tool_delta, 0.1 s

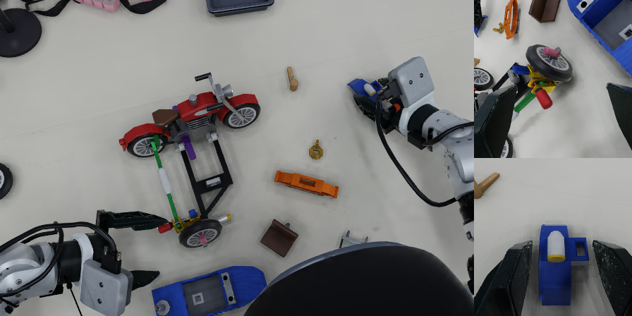R 216 664 358, -47 50 72, 84 0 55, 48. L -107 615 97, 81 55 22, -19 59 -78, 74. Camera 684, 0 94 34, 100 0 0

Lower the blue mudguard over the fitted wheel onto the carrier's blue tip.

R499499506501500500501 L500500500500500500501
